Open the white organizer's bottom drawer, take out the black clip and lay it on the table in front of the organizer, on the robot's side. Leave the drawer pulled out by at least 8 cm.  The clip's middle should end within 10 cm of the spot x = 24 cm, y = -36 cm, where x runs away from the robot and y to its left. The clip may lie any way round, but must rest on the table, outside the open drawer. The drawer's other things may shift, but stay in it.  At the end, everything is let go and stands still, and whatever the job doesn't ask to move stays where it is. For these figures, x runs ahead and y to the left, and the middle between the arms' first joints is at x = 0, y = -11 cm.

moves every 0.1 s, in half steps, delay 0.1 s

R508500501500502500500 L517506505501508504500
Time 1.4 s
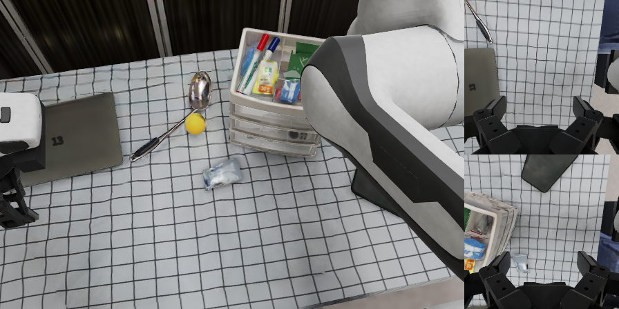C564 R544643331500600502521502402085e570561214 L425645305502600499522499402085e446561189

R516500503500506500500 L535514510504516509500
R535500506500512500500 L554524518506524513500
R547500509500516500500 L558526519507528516500
R533500506500510500500 L534516512504516511500
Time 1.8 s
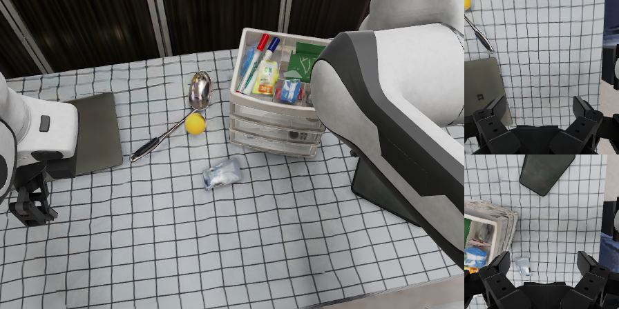C564 R550643332499600502513502401085e569561213 L434648308494600503504504400085e445561188

R538500503500512500500 L534518514503516509500
R554500504500518498500 L541522520504526511500
R552500503500514498500 L543522518504520511500
R549500501500514500500 L540522513503516509500
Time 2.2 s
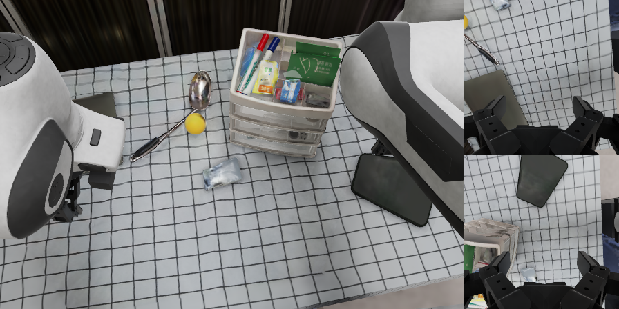C564 R558643333500600502504502400085e567561213 L442652311488599507491506401085e445560190

R551500499500520500500 L537520519504524511500
R557500498500516500500 L541520518504520509500
R554500496500516500500 L546526516503520509500
R554498494500520500500 L545526522504528511500
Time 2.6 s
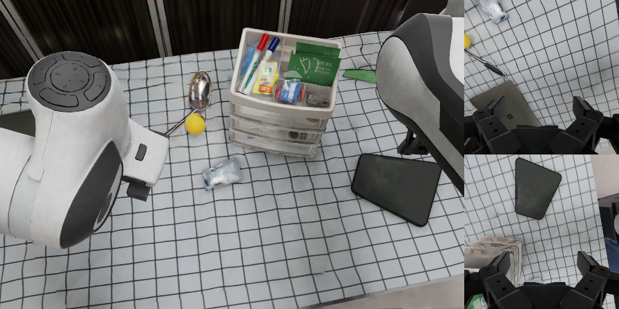C564 R569643333500600502491502400085e565561213 L451656314483598512475507403085e445559193

R548500493500514500500 L541522520503520509500
R540500493500512500500 L540524515503518507500
R534500492498514498500 L541522522504526509500
R532500494500510498500 L541524518505520507500
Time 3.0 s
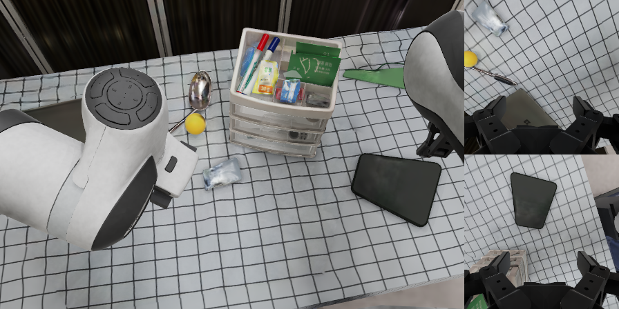C564 R578643332500600502480502402085e564561212 L459660317479596518457507410085e445557199

R521498496500506500500 L541528518503520507500
R513498498 L540526526503528509500
R513500496 L539524519503520507500
R509500497 L540528517503520507500
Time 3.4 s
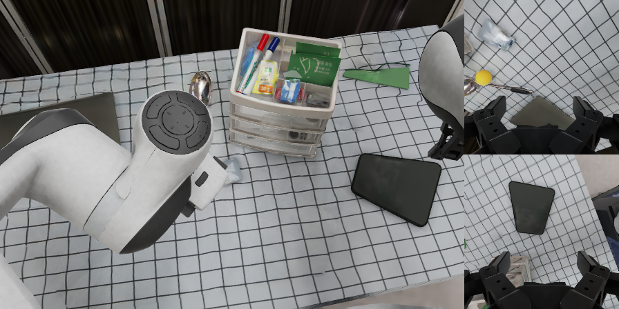C564 R583643331500600502475502403085e563561212 L470667321477594524441506420085e447555207

L542526524504528509500
L541526518503520505500
L537530521503518505500
L540528528505528507500
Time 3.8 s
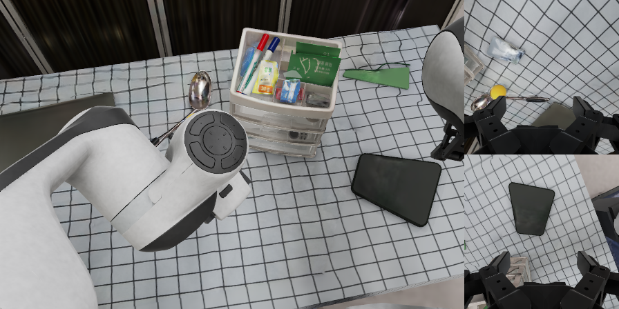C564 R583643331500600502475502403085e563561212 L477671325477593530429505430085e449553215

L539528519503520505500
L537530521504520503500
L539528530505528505500
L540530517504520503500
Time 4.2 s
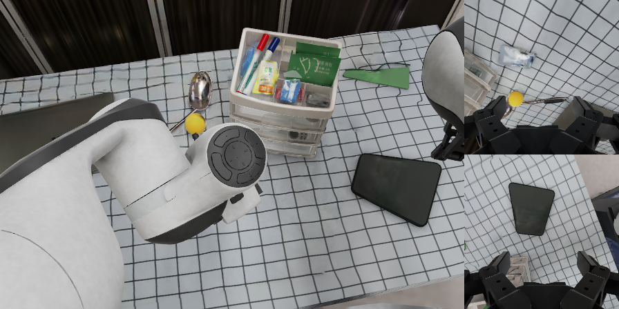C564 R583643331500600502475502403085e563561212 L485677329480591537416504445085e451553224

L537532521504520503500
L542528528507528505500
L539532519504520503500
L534534525504520503500
